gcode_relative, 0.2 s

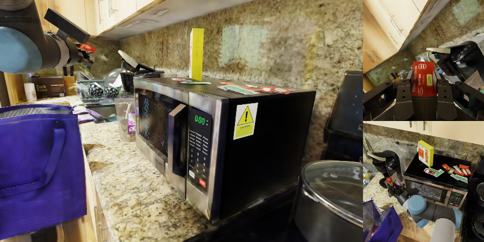R 581 220 375, 69 72 6, 62 -55 -56, 31. Camera 323 -449 349, 70 66 -28, 69 -72 3

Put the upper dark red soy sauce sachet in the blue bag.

G91 G1 X-16.7 Y28.4 Z-7.2 A1.5 B12.9 C-2.6 S0.0
